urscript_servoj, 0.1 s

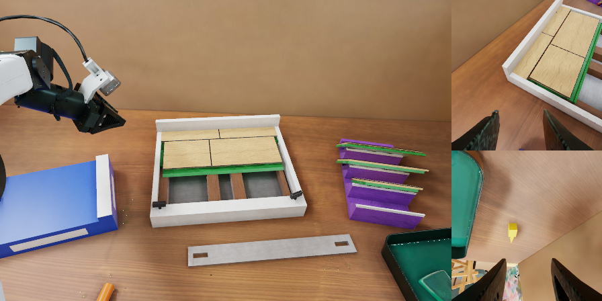R joints -32 130 124 -84 27 -69, 327 -549 150, -25 -39 -89, 62 -77 16, 46. L joints 13 126 108 -47 44 56, 523 263 161, 47 -60 -65, -78 -62 0, 40. Camera -19 8 590, 72 0 -69, 3 -100 3
servoj([-0.5559, 2.2646, 2.1557, -1.4651, 0.4762, -1.2125]) # right
rq_move(130) # right
servoj([0.2307, 2.1913, 1.8887, -0.8184, 0.7721, 0.9735]) # left
rq_move(144) # left

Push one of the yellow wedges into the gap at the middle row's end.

servoj([-0.6181, 2.3359, 2.1233, -1.4818, 0.5310, -1.1833]) # right
rq_move(128) # right
rq_move(145) # left
